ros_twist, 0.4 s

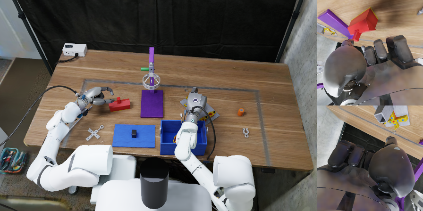R 556 -125 151, 73 1 -68, -64 36 -68, 56, tips 5 -128 241, 9 -198 245, 17 -136 140, 37 -141 133, 51 -143 120. L 557 307 102, 23 -73 -64, 96 29 0, 32, tips -38 143 238, -36 182 239, -8 145 143, 13 145 141, 30 153 122. Camera -339 -14 1292, 59 5 -81, 9 -100 1

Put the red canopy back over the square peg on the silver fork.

right_twist: {linear: {x: 0.031, y: -0.058, z: -0.074}, angular: {x: 0.44, y: 0.52, z: -0.24}}
right_gripper: {position: 0.058}
right_thumb: {thumb_x: 0.000, thumb_y: 0.000, thumb_z: 0.000}
right_index: {index_x: 0.000, index_y: 0.000, index_z: 0.000}
right_middle: {middle_x: 0.000, middle_y: 0.000, middle_z: 0.000}
right_ring: {ring_x: 0.000, ring_y: 0.000, ring_z: 0.000}
right_little: {little_x: 0.000, little_y: 0.000, little_z: 0.000}
left_twist: {linear: {x: 0.000, y: 0.000, z: 0.000}, angular: {x: 0.00, y: 0.00, z: 0.00}}
left_gripper: {position: 0.034}
left_thumb: {thumb_x: 0.000, thumb_y: 0.000, thumb_z: 0.000}
left_index: {index_x: 0.000, index_y: 0.000, index_z: 0.000}
left_middle: {middle_x: 0.000, middle_y: 0.000, middle_z: 0.000}
left_ring: {ring_x: 0.000, ring_y: 0.000, ring_z: 0.000}
left_little: {little_x: 0.000, little_y: 0.000, little_z: 0.000}
